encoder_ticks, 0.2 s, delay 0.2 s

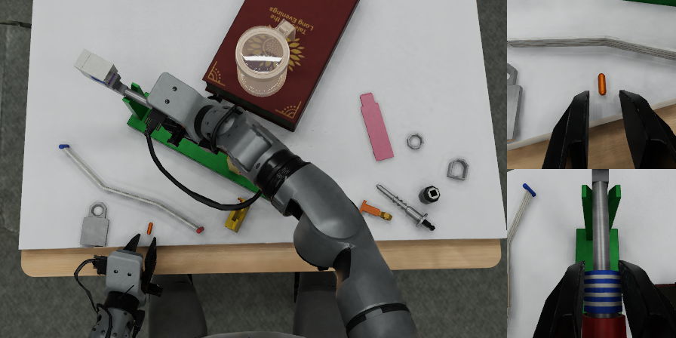R joints -72 2 59 60 46 28 18, 371 106 117, 36 63 -69, 86 -50 0, 25. L joints 23 38 -31 5 -23 -18 10, 186 162 17, 84 -23 -49, -27 -96 -1, 22. Camera 125 -11 952, 18 -1 -98, -4 -100 0
1234,2070,2717,2732,2573,2368,2251,25,2313,2482,1690,2106,1787,1842,2158,22

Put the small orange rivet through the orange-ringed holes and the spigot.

1234,2070,2717,2732,2573,2368,2251,0,2276,2457,1688,2149,1780,1848,2148,23
